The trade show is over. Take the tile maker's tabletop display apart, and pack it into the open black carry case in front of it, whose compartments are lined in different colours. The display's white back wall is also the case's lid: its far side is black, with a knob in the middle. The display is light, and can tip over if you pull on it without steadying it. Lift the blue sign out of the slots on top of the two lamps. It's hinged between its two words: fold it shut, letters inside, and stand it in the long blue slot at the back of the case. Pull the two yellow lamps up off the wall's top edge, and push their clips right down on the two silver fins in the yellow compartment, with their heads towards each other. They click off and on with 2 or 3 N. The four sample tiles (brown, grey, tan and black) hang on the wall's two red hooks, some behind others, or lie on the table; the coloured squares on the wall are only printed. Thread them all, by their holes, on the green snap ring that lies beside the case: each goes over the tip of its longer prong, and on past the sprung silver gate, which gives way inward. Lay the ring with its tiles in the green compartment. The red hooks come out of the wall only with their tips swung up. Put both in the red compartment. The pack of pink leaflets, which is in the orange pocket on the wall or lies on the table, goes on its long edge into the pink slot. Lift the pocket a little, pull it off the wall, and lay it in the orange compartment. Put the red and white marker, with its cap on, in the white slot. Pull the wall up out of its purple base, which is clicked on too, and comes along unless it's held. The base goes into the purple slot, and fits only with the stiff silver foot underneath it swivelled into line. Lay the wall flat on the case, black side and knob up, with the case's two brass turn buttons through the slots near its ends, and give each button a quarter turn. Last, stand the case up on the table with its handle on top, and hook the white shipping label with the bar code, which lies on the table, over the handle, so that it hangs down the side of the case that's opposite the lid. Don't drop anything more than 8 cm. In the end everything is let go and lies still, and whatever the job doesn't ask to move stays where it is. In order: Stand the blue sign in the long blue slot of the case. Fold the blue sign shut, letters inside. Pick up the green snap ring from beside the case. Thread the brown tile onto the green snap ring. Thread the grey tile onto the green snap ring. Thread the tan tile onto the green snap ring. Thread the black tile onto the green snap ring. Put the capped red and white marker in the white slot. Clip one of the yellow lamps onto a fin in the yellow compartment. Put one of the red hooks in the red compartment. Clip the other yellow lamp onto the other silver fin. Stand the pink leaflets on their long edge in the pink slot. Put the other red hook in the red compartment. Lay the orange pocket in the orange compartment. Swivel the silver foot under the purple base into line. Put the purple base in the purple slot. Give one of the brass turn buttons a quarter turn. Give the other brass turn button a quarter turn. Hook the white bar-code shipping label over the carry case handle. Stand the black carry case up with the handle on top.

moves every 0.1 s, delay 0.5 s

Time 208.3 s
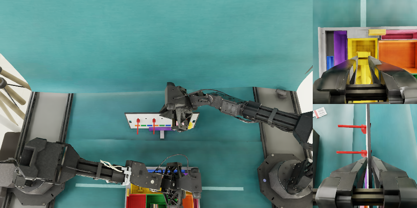C565 R499713338427569505502495600005 L522747278549587503500504400015

R503505500 L499510500
R503505500 L499510501
R503505500 L499508501
R503505500 L500500500
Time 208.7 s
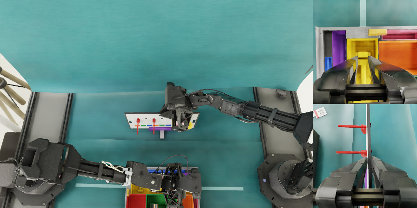C565 R499713338427569505502495600005 L522750278549587503500504400015

R503505500 L500500500500500500490
R503505500
R503505500
R503505500 L500501500500500500514
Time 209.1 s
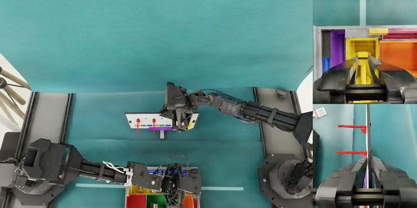C565 R499713338427569505502495600005 L522750278549587503500504400015

R503505500 L500501500500500500511
R503505500 L500501500500500500508
R503505500
R503505500
R503505500
R503505500
R503505500
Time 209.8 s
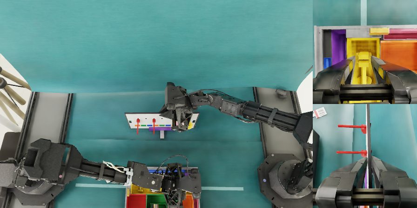C565 R499713338427569505502495600005 L522751279549587504500504400024

R503505500 L500485499
R503505500 L500470499
R503505500 L500457499
R503505500 L504443500500500498500
R503505500 L500437508502493502508
R503505500 L494433515504487507508
R503505500 L487446519506483508505
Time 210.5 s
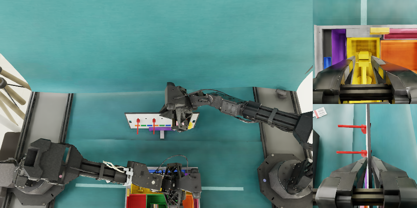C565 R499713338427569505502495600005 L521750279547588504500504400025

R503505500 L484460521507482508500
R503505500 L481481522509481507500
R503505500 L480493523510481506500
R503505500 L479500524512482504500
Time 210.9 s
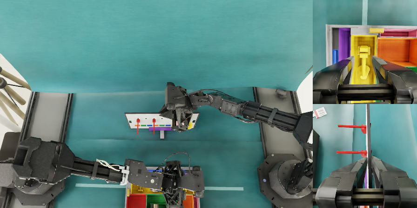C565 R499713338427569505502495600005 L519735280540591508507505400032

R503505500 L478504525513482504500
R503505500 L477505526514482504500
R503505500 L477504526515482504500
R503505500 L478504526516482503500
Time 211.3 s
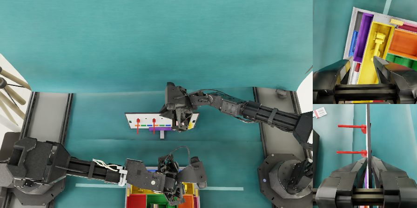C565 R499713338427569505502495600005 L512730286526594523529515406032

R503505500 L479502526517482501500
R503505500 L480500525518483500500
R503505500 L480498525518484499500
R503505500 L482495524518484498500
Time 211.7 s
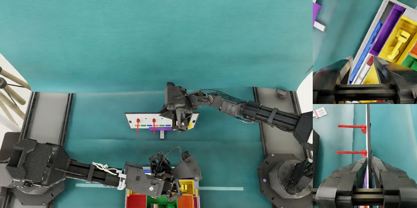C565 R499713338427569505502495600005 L505732293515590541549529418032

R503505500 L482492524519485497500
R503505500 L484490523520486495500
R503506500 L485489521520487494500
R503505500 L487487520521488493500
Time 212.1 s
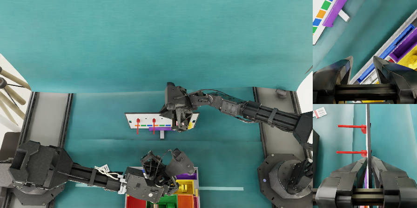C565 R499713338427569505502495600005 L498733299505581559565542437032

R503505500 L487486519521489492500
R503505500 L488484517521490491500
R503505500 L489483516521491490500
R503505500 L491482515521492489500
